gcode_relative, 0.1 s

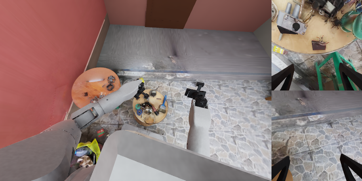R 590 -297 222, 77 -11 -63, -1 -99 15, 89. L 461 154 105, -1 0 -100, -94 35 1, 80. Base. Head 18 66. Camera 140 78 940, 39 12 -91, 30 -95 0

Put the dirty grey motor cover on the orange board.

T2 G91 G1 X5.6 Y-10.9 Z3.2 A-0.1 B0.1 C-4.4 S81.6
